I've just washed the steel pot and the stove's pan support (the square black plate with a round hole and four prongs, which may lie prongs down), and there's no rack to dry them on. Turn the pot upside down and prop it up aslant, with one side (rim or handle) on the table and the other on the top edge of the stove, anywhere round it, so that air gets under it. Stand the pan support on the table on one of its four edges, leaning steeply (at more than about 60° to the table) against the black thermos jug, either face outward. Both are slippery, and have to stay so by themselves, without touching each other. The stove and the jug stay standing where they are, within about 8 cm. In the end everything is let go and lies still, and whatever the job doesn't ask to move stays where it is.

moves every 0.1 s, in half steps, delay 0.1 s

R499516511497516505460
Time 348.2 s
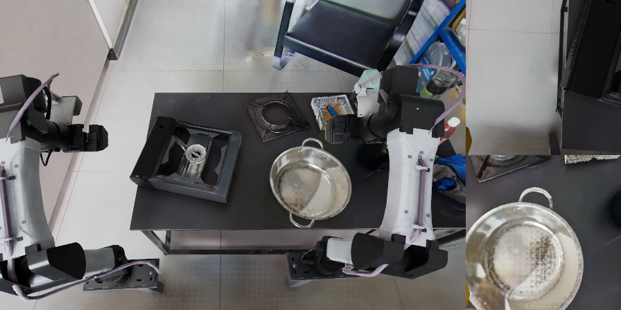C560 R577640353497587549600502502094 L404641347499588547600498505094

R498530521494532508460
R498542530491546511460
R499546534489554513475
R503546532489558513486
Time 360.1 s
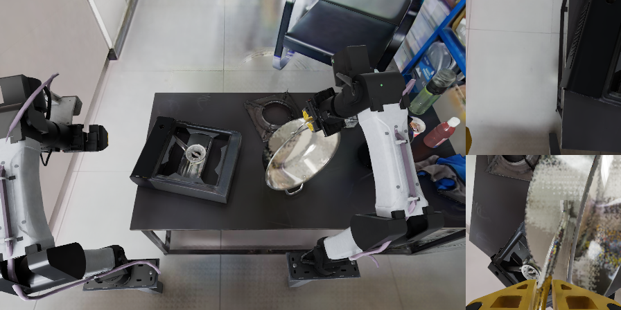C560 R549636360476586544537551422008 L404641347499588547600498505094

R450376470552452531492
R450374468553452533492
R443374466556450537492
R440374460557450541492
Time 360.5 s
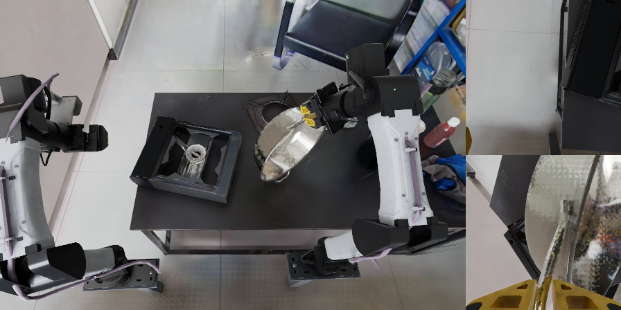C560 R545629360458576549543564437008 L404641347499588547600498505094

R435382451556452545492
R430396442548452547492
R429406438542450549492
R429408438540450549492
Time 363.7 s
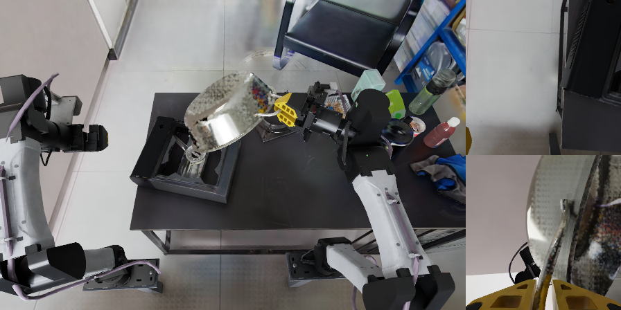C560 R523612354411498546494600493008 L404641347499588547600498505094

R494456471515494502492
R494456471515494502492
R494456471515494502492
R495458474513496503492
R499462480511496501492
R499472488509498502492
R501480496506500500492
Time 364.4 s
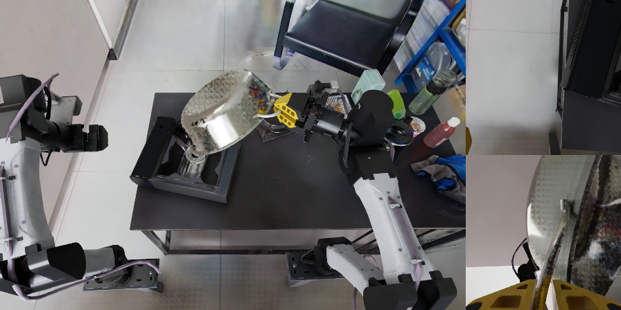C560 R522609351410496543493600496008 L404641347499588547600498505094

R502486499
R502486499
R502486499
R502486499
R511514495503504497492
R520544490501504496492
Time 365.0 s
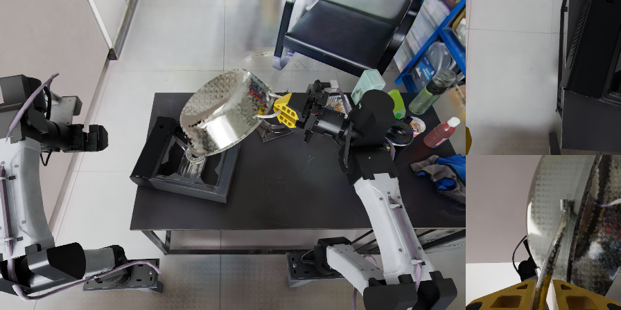C560 R522608350409495542493600497008 L404641347499588547600498505094

R526572489500502492492
R529594494495502491492
R531602498495502489492
R531600498497504488492
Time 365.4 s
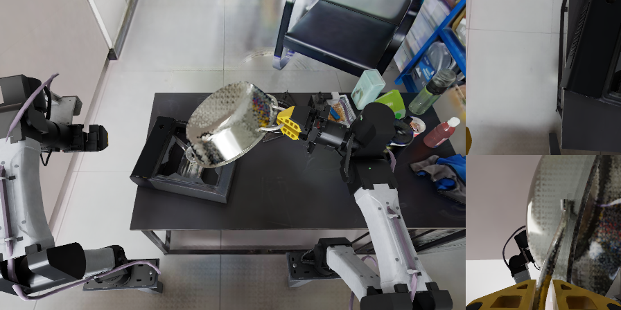C560 R525617347409498541496600496008 L404641347499588547600498505094

R528598495499502488492
R521600492499498488492
R519602493499498488492
R520602490498494486492
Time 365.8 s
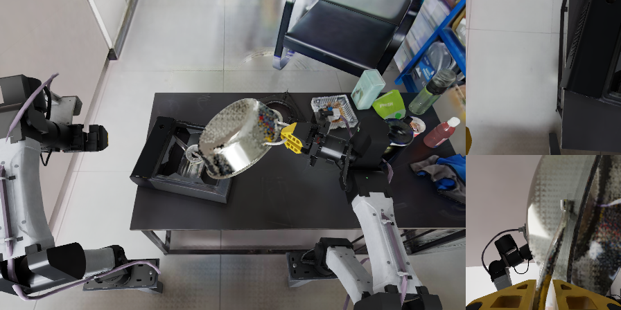C560 R529631346410504544501600494008 L404641347499588547600498505094

R524598487497494482492
R522582484501490481492
R521568484507486479492
R525556491511488478493
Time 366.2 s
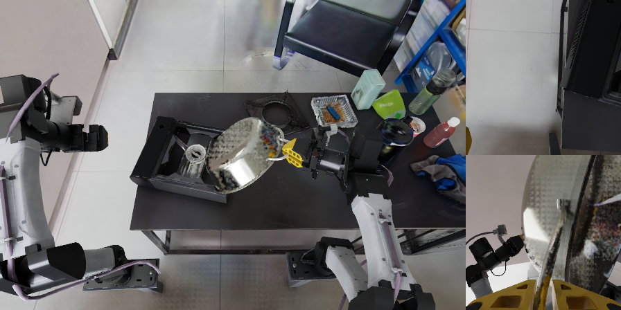C560 R533645343411515542509598485008 L404641347499588547600498505094

R525554493511490478493
R529560492508492477493
R533568491503494474494
R540580487498496469494
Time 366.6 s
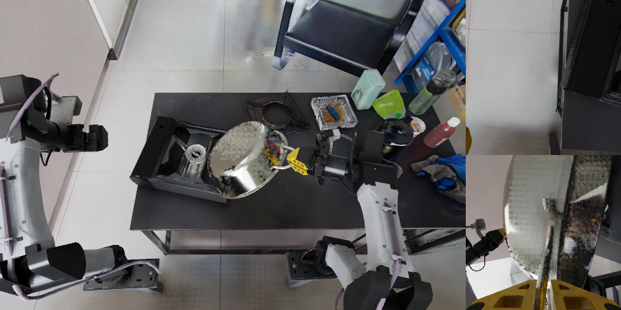C560 R537651340411524539520597486006 L404641347499588547600498505094

R546592486494496464495
R538586488495496466495
R540594487492496463496
R545608484485500461496
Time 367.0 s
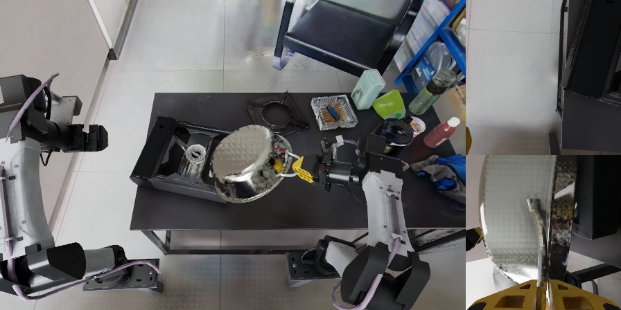C560 R541659338413533537530594486005 L404641347499588547600498505094

R551620480478504458496
R548632472473504460495
R545640467466502459495
R546650465461502457495
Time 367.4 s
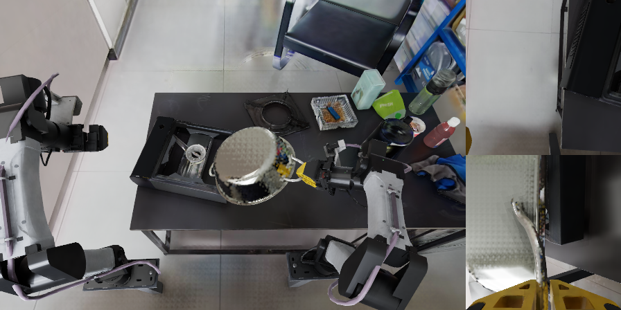C560 R546668338419544539541590486006 L404641347499588547600498505094

R543656461457502458494
R540658456456502458494
R539658452454504459493
R532656450452502461492
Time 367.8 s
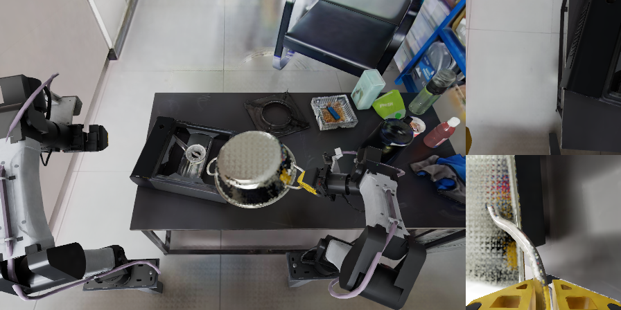C560 R550682338426556538553583481009 L404641347499588547600498505094

R528656449449502464492
R521650447447504467491
R513622441450506474490
R508608440451506480490
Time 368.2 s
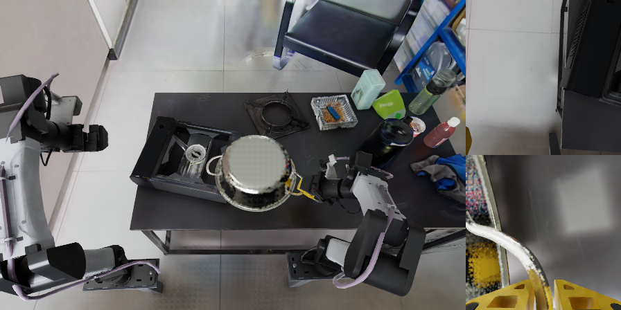C560 R554698338435568534564573478011 L404641347499588547600498505094

R509600442454506482490
R507600440452506484490
R506592438455508485490
R506584438457508487490
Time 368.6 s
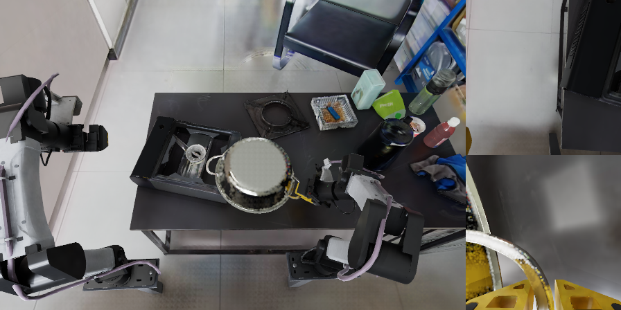C560 R554706338438573530568568474012 L404641347499588547600498505094

R506576438459508486490
R508574438459506486490
R508572438459506486490
R508572438459506488490
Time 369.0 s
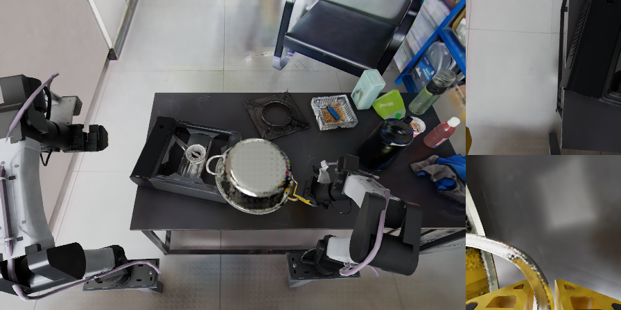C560 R553710338440575528570566473012 L404641347499588547600498505094

R507572436461508486490
R507566436461508488490
R509558435461508488490
R509554435462508490490
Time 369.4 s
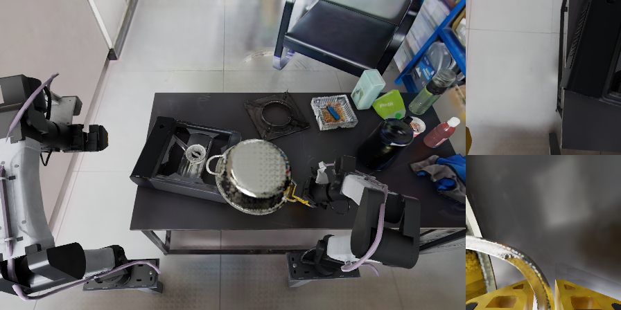C560 R553712338441576527571565472012 L404641347499588547600498505094

R510552437464508489490
R510552437464508489490
R510552437464508489490
R510552437464508491490
R512552437464508491490
R512552437464508491490
R510552437464506491490
R508552438464506491490
R508550438466506490490
R510550439466506490490
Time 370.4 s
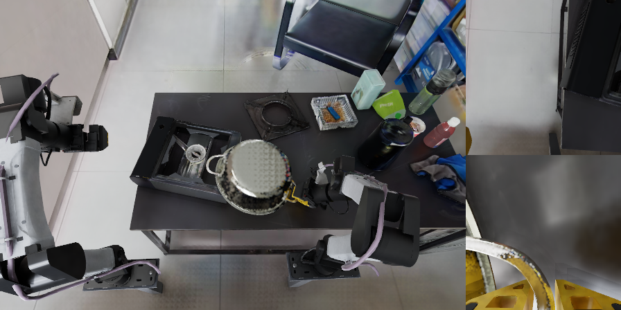C560 R553713338441576526571564471012 L404641347499588547600498505094

R510550439466506490490
R510550439466506490490
R510550439466506490490
R510550439466506490490
R508548440466506490490
R511542447472506489490
R512532459478504487490
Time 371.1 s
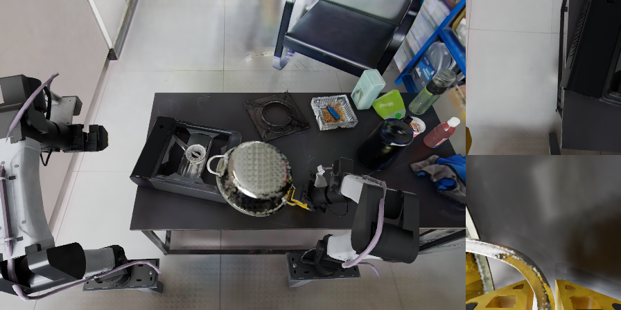C560 R553715335441578523570563467012 L404641347499588547600498505094

R512526468483504490490
R511522470483504492490
R507520471484502494490
R507520473486502493490
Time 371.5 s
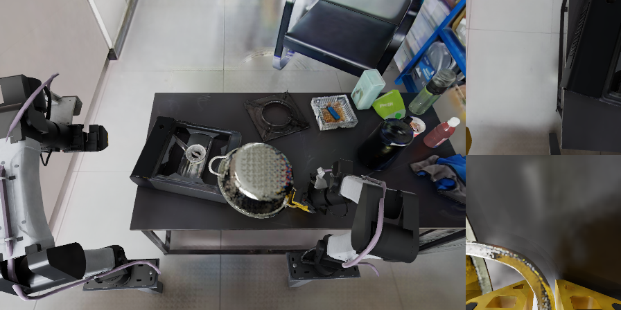C560 R553717334443579521572561465012 L404641347499588547600498505094

R505518474486502493490
R505518474486502495490
R505518474486504495490
R505518474486502495514
R505518474486502495512
R505516474486502495509
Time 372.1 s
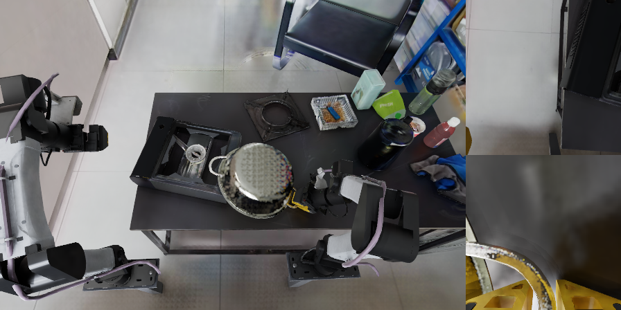C560 R553716334442579521571561465018 L404641347499588547600498505094

R511522472485502490500
R511524472485502490500
R511524472485502490500
R519500470485502490500
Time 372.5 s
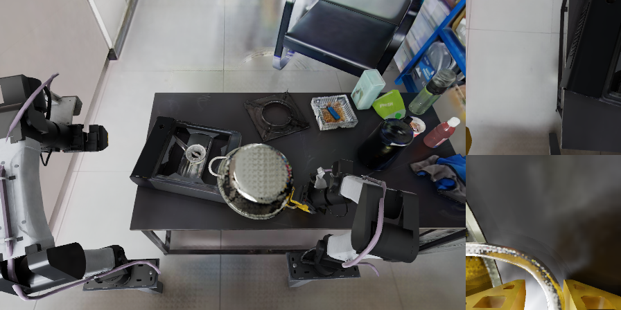C560 R553716334442578522570562465022 L404641347499588547600498505094

R525478468485500490500
R529440478492500492500
R531402508507498494500
R527376532520496497500
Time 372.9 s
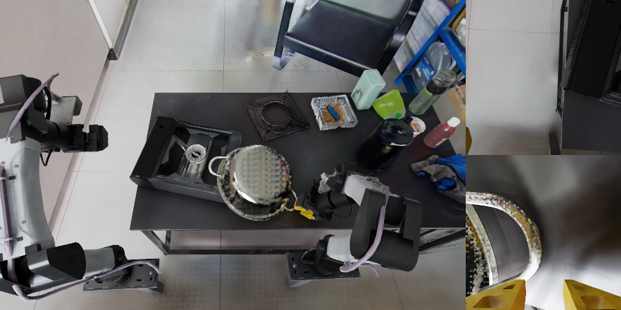C560 R556712326446583510572552454022 L404641347499588547600498505094

R522372534520494499500
R511414526517494502500
R506454521515494502500
R499480513511496503500
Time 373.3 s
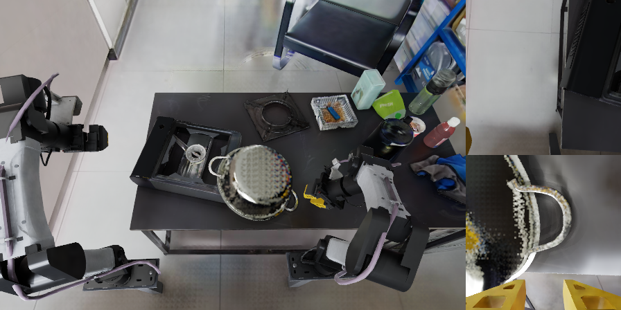C560 R560696330448584514573552457022 L404641347499588547600498505094

R498482509509496504500
R496482509510498506500
R496482509510498506500
R496482509508498506500
R496482509508498506500
R496482509510498506500
R496482509510498506500
R496482509510496506500
R496482509510496506500
R494482510508498506500
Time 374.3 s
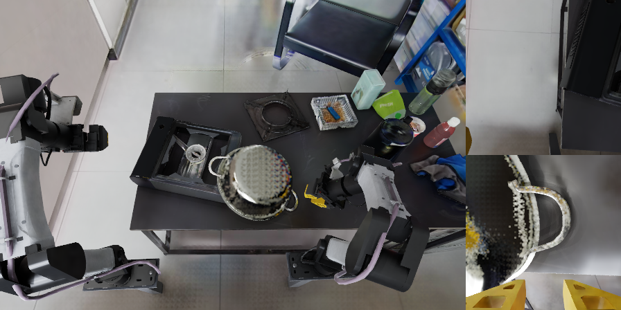C560 R560696330448584514574552457022 L404641347499588547600498505094

R494482510508498506500
R494482510508498506500
R494482510508498506500
R494482510508498506500
R494482510508498506500
R494484510508498506500
